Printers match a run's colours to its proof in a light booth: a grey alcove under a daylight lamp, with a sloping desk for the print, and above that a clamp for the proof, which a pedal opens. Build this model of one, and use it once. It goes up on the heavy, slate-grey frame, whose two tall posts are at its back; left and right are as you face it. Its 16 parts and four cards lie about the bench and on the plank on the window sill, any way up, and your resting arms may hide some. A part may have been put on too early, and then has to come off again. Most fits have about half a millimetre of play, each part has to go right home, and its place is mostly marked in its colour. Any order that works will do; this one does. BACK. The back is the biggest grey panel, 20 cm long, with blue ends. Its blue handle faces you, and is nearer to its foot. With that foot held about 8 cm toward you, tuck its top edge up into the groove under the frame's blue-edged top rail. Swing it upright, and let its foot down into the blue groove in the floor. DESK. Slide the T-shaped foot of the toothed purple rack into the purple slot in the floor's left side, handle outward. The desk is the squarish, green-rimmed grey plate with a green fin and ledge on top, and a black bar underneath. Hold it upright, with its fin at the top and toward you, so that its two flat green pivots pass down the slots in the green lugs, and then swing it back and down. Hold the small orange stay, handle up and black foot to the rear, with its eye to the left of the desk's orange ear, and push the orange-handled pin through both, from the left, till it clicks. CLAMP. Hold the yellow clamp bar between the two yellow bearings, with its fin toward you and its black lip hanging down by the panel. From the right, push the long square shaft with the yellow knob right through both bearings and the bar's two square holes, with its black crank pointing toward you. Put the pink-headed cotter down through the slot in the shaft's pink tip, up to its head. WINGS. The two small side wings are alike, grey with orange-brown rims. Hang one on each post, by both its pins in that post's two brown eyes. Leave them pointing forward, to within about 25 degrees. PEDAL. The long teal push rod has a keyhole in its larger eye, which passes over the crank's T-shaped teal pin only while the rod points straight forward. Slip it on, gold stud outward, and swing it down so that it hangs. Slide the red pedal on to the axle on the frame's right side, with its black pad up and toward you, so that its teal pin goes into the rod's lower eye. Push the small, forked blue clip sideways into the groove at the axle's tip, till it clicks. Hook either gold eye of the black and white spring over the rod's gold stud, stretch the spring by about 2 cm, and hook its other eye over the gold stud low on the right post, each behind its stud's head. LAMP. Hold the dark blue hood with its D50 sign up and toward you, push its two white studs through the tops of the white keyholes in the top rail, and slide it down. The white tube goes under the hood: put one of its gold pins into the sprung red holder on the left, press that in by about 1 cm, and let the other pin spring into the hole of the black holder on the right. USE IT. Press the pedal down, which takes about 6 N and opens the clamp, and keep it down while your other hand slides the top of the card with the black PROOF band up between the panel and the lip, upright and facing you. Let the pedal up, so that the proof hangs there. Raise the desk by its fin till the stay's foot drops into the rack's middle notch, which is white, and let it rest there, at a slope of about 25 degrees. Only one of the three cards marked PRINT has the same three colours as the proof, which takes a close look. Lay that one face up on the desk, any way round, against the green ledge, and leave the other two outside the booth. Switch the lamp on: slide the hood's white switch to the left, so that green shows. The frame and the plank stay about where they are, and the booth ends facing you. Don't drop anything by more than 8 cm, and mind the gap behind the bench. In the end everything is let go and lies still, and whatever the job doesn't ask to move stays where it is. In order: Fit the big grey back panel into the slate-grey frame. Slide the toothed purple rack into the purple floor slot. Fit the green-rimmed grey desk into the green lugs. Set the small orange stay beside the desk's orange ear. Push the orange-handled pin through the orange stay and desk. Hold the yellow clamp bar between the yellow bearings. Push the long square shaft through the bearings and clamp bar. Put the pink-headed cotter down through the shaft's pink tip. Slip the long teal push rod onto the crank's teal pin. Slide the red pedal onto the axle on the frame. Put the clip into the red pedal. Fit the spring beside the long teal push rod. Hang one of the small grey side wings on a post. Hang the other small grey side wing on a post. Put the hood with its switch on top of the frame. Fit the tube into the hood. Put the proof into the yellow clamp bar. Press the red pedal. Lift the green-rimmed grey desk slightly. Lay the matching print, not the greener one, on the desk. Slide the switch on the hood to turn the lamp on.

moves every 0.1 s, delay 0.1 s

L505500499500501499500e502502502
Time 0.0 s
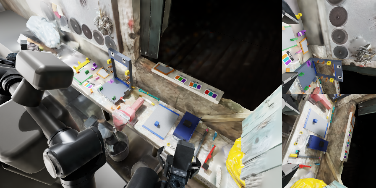C551 R538649302529557577594497467107e469667243 L373651442585528544546500411106e319662340

L519501498499504495500e506508507
L538501495497509491500e513516515
L557498490496514487500e521523524
L572491485496519484500e528527531
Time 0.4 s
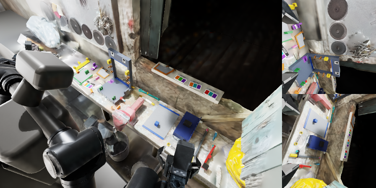C551 R538649302529557577594497467107e469667243 L383651440591522536538494408106e323666344

L583483477497523483500e534528536
L588475469498526483500e538526540
L587468460500529484500e542523543
L581463452501530486500e544518544
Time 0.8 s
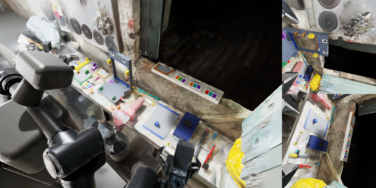C551 R538649302529557577594497467107e469667243 L415645430600501503504484401106e335675358

L572461447503530488500e543512543
L560462444504529490500e541507541
L548467446505526493500e537503536
L535474452505521496500e531500530
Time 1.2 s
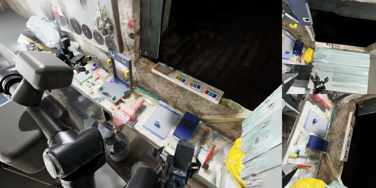C551 R538649302529557577594497467107e469667243 L442631409592487464462490408106e351680373

L524481462505516498500e523498523
L513488476503510498500e514498514
L505495490502504499500e506499506
L501499498
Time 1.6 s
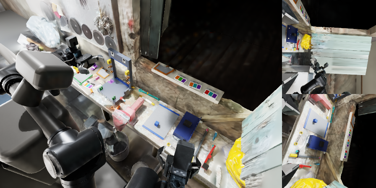C551 R538649302529557577594497467107e469667243 L450624396583486446445496416106e359680381

hold
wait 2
L502500500e502500501
L510502500498501501500e506500503
L521504499497502501500e512499506
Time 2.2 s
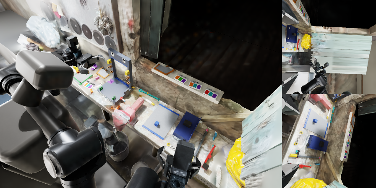C551 R538649302529557577594497467107e469667243 L451624396583487446445496417106e361680382

L532506498496503502500e518499508
L541508494495503503500e523498510
L550512488495504505500e528496512
L557517481497506507500e531494514
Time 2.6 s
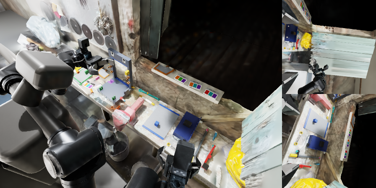C551 R538649302529557577594497467107e469667243 L465628395582487444443489419106e368679386

L562522473499506509500e534492515
L564529466501506511500e535490514
L563536458504507513500e536488514
L559544454508506515500e536485514
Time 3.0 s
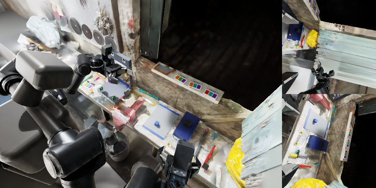C551 R538649302529557577594497467107e469667243 L490639384579498439440480423106e380676391

L553550453511505515500e535484513
L546557456514505515500e533482512
L537562462517504515500e531482511
L529563470519503514500e528481509
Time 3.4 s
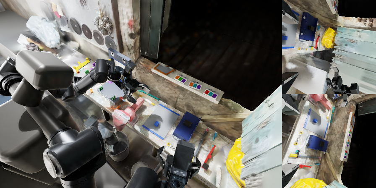C551 R538649302529557577594497467107e469667243 L510660368573526437440479423106e393669396

L521562479519502513500e525482508
L515558488519501511500e521483507
L510551496518501509500e518485506
L506541502516501506500e514488504
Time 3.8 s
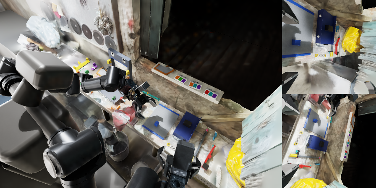C551 R538649302529557577594497467107e469667243 L518685361565553446442490419106e402663399

L504530505513500504500e510491503
L502518503507500503500e507494502
L501506501503500501500e504497500
L501501500
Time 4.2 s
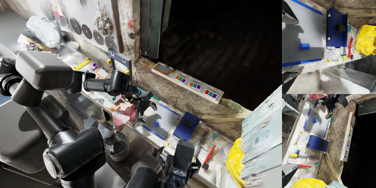C551 R538649302529557577594497467107e469667243 L519696362562564455442499419106e406660400

hold
hold
hold
L501500499500500500460
L501500499500500500460
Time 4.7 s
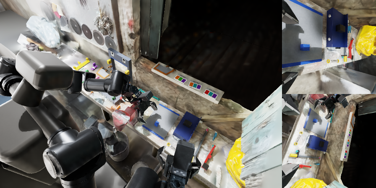C551 R538649302529557577594497467107e469667243 L520696362562564455442499419103e406660400

L500500500500500500460
L500501500500500500460
L500501501500500500467
L500500501500500500478
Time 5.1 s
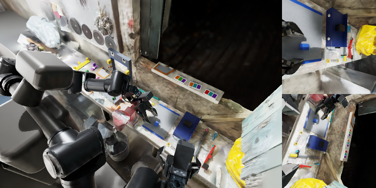C551 R538649302529557577594497467107e469667243 L520695362562564455442499419049e406660400

L500500500500500500491
hold
hold
hold
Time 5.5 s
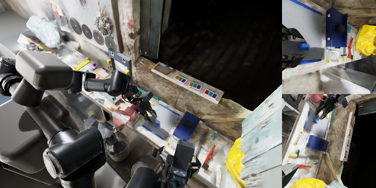C551 R538649302529557577594497467107e469667243 L520696362562564455442499419034e406660400

hold
L502502499
L505504497
L506504495
L506503495500501500500e507493503
L505503496e506491505
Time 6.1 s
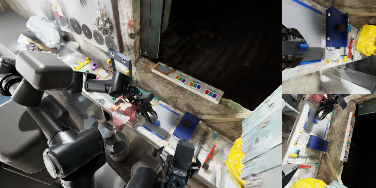C551 R538649302529557577594497467107e469667243 L521697361562564455442499419034e408659399

L505502499
L504502499501501500500
L504501498
L504501498
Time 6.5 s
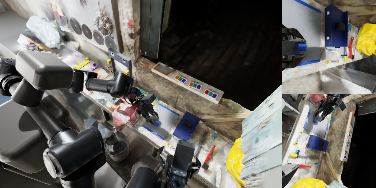C551 R538649302529557577594497467107e469667243 L523698360562564455441500419034e409657400

L503502498
L503501497e504493505
L503501497e504491506
L503502501
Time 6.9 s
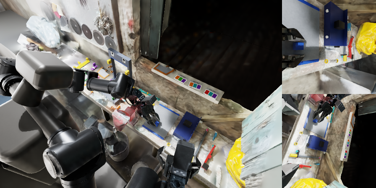C551 R538649302529557577594497467107e469667243 L524699358562564454441499420034e411656400

L502503501
L502502499
L503501497
L503501498
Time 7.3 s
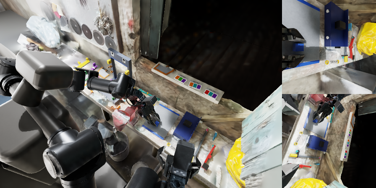C551 R538649302529557577594497467107e469667243 L525700359561564454441500420034e412655401

L502502498e503493505
L502502498e503492506
L502501502502500500473
L501500502501500500473
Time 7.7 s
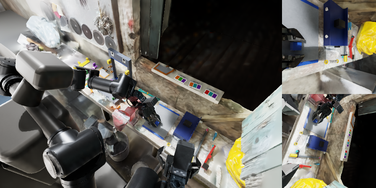C551 R538649302529557577594497467107e469667243 L526701357562564454441500420030e413653401

L501500500500500500482
L501500500500500500488
L500500499500500500488
L500500499500500500488e501496504
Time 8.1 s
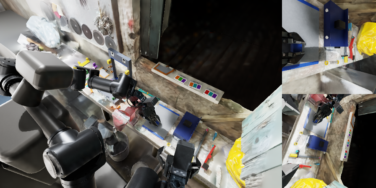C551 R538649302529557577594497467107e469667243 L526701358562564455441500419020e413653401

Le501496504
hold
L500500502
hold
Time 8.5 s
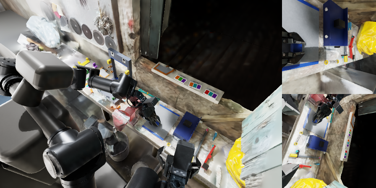C551 R538649302529557577594497467107e469667243 L526701357562564455440500420020e413652402

hold
hold
hold
hold
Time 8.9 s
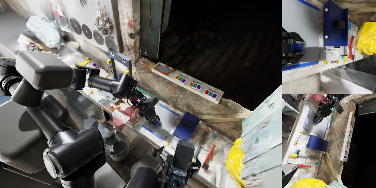C551 R538649302529557577594497467107e469667243 L526701358562564455441500420020e413652402

L500491500
L500482499
L501465499
L503453498
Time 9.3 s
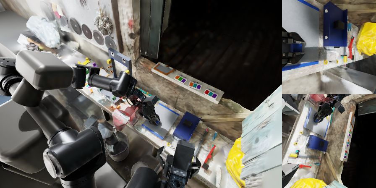C551 R538649302529557577594497467107e469667243 L525697358561565455441499419020e414650403

L504466499
L503485499e502491505
L500497497e501495503
L501498500
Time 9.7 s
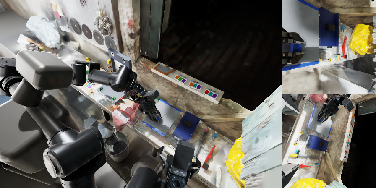C551 R538649302529557577594497467107e469667243 L526687358561565455441500419020e415647405

L501498499
L501498499
L500499498
L500499498
L500499499
hold
L501499502501500498490e498501502
L503500513504497493490e490505506
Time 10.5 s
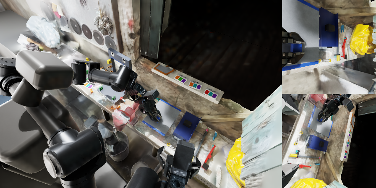C551 R538649302529557577594497467107e469667243 L526687358562564455441501419020e414646406

L503500527509494487490e479510511
L499499535512491481490e468514515
L494491535513490476490e459516517
L483483532513490473490e451517517
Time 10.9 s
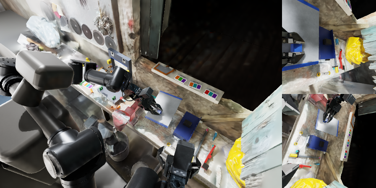C551 R538649302529557577594497467107e469667243 L528684370580552471453526416020e405650411

L471472524512491470490e445515516
L458463513509492469490e441512514
L447456502505493469490e439508511
L438451494502495470490e440504508
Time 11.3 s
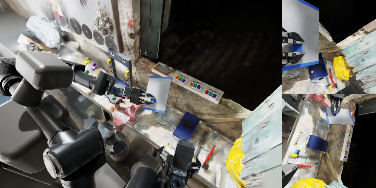C551 R538649302529557577594497467107e469667243 L517668379599513490485555418020e384655417

L433451489499497473490e443500505
L434453488496497477490e449496503
L441460489495498481490e458495501
L454469491495499486490e469495500
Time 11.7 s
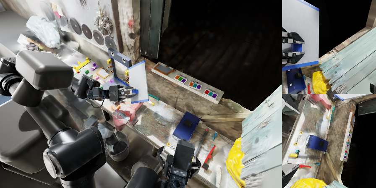C551 R538649302529557577594497467107e469667243 L491646376596474497512554417020e363654419

L471484495497500492490e481496500
L488495497499500497490e492498500
L497501500
hold
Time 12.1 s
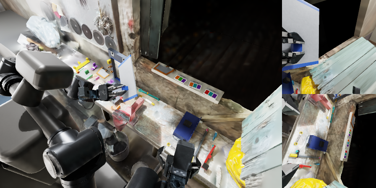C551 R538649302529557577594497467107e469667243 L481639374593464498518550415020e356653419

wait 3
L498507506503500502490e494498500
L494521521510499505490e480491502
L486540543519497511490e463481502
L474559561527496518490e449470501
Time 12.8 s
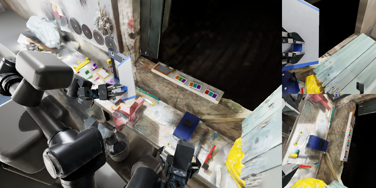C551 R538649302529557577594497467107e469667243 L479645379595469495515559420020e350650419

L460569572531497523490e444461499
L448572576532498527490e447455496
L442566574529498528490e455455493
L445551562523498525490e467461493
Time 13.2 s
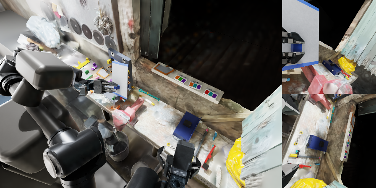C551 R538649302529557577594497467107e469667243 L462672405599506490490588453020e330636419

L461531540514499516490e480474495
L483511517505500506490e492490498
L496503504
L500501502
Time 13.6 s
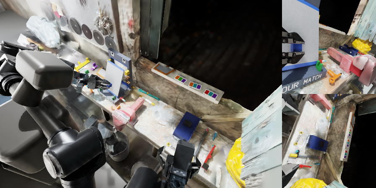C551 R538649302529557577594497467107e469667243 L450683418596526493474591468020e322626417

L500501502
hold
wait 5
R500499506499497498500e504498499
R500495522496490494500e514493496
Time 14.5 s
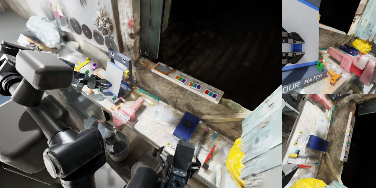C551 R538649303528557577595496468107e471666242 L449683419596526494474591468020e322626417

R498491544494480489500e528486493
R491489563492471485500e539478492
R479490574492465483500e546471492
R463493579494461483500e549465493
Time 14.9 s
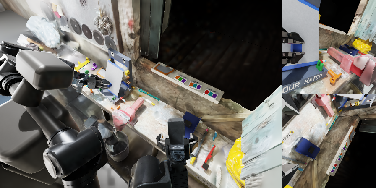C551 R536645322514559579598478499107e481660240 L450683419596526494474591468020e322626417

R449498575497461486500e548460496
R439504564498464491500e545457498
R437509549499468496500e540457501
R443510534499474500500e532461503
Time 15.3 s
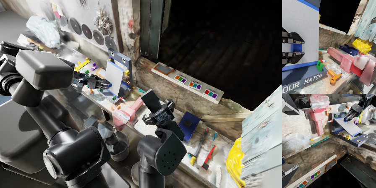C551 R515644351482561577579462548107e499645238 L450683419596526494474591468020e322626417

R456510520499483502500e523469503
R474506510500490501500e513481502
R490504503499496501500e505492501
R498502500
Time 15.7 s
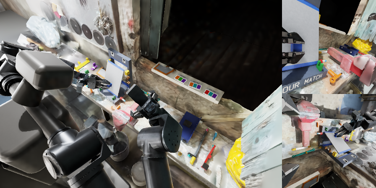C551 R500646359465560572567463564107e507635239 L450683419596526494474591468020e322626417

hold
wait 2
L501500501
L502500502
L503500503
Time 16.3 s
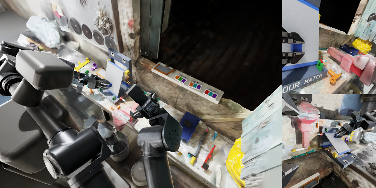C551 R499647358464561571568464564107e508634240 L450683419596526493473591468020e323626417

L503499504501499500490
L503499504
L502499503
L502499502
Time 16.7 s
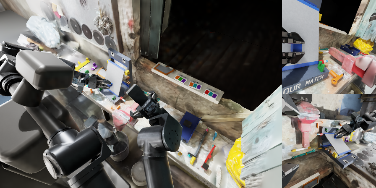C551 R499647358464561571568464564107e508634240 L450684420596526494473591468020e323627417

L503499503
L503498504
L503498504
L503499504
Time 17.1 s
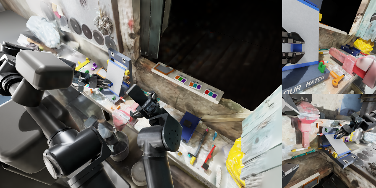C551 R499647358464561571568464564107e508634240 L451684421596526494473591468020e324627417

L503499503
L503498503
L503498504
L503498504
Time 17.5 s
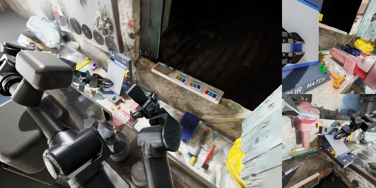C551 R499647358464561571568464564107e508634240 L452684422596526494473591468020e324628418

L503499504
L503499504
L502498503501500500490
L502498504
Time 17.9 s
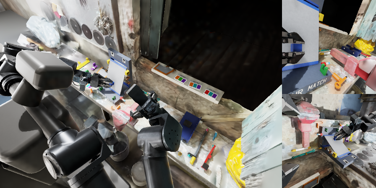C551 R499647358464561571568464564107e508634240 L453684423596526494473591468020e325629418

L503498504
L503499504
L503499504
L503499504
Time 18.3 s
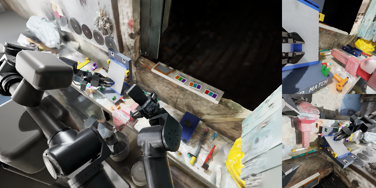C551 R499647358464561571568464564107e508634240 L454684424596526494473591469020e325629418

L503498503
L502498503501499499490
L503498504
L503499504
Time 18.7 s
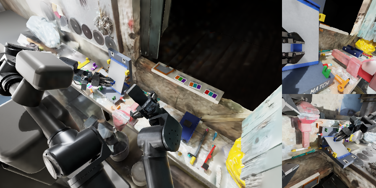C551 R499647358464561571568464564107e508634240 L454683425596526495474591469020e326630418

L503499504502500499490
L503499505
L503499504
L502499504502500499490
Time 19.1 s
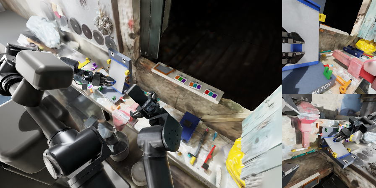C551 R499647358464561571568464564107e508634240 L455684426597525495475592470020e327631419

L503498504
L503499504502500498490
L503499504503500498490
L503499504503500498490
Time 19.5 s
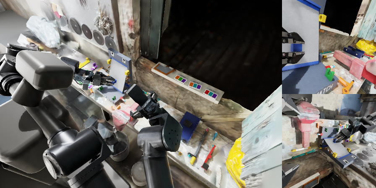C551 R499647358464561571568464564107e508634240 L456683427597524496476593473020e328631419

L502499503
L502499503501500498490
L503499503502500498490
L503499504503500498490
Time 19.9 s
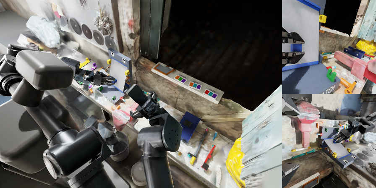C551 R499647358464561571568464564107e508634240 L457683428598522496478594475020e328632419

L503499504503499498490
L503499504502499498490
L502499502
L502500503502500499490
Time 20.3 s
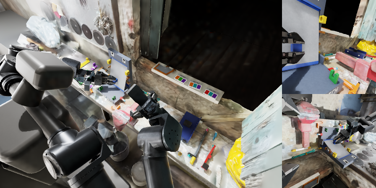C551 R499647358464561571568464564107e508634240 L458683429598519497481595478020e329633419

L503500504503500498490
L503499504503500497490
L503499504502500498490
L503500503502500498490
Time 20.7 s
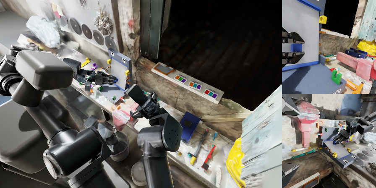C551 R499647358464561571568464564107e508634240 L459683430599517498483597481020e330634419

L502499503
L502499503502500498490
L502500504503500498490
L503500504503500498490
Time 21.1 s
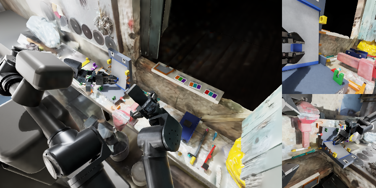C551 R499647358464561571568464564107e508634240 L460683431599515498485597483020e331635419

L503499504502500498490
L503499504502500498490
L502499503
L502499503502500498490
